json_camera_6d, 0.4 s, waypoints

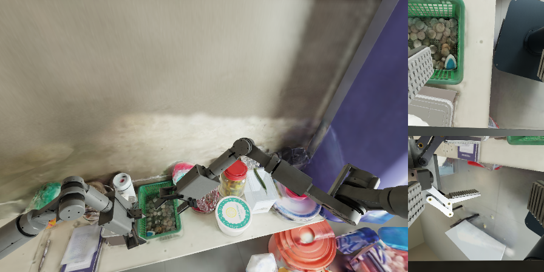R -121 239 639, -69 64 33, 68 42 61, 81. L -215 330 687, 30 66 69, 25 65 -72, 81. Base. Head 0 41. Camera 957, 1 -75 -66
{"right": {"position": [-0.121, 0.239, 0.639], "rotation": [-0.253, -0.644, 0.722, 0.678, 0.415, 0.607], "gripper": 0.081}, "left": {"position": [-0.215, 0.330, 0.687], "rotation": [0.920, -0.390, -0.034, 0.247, 0.646, -0.722], "gripper": 0.081}, "base": [0.000, 0.000, 0.000], "head": [0.000, 0.717]}

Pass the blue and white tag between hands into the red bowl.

{"right": {"position": [-0.121, 0.239, 0.639], "rotation": [-0.254, -0.644, 0.722, 0.677, 0.415, 0.608], "gripper": 0.081}, "left": {"position": [-0.215, 0.330, 0.687], "rotation": [0.920, -0.391, -0.035, 0.247, 0.646, -0.722], "gripper": 0.081}, "base": [0.019, 0.004, -0.006], "head": [0.000, 0.717]}
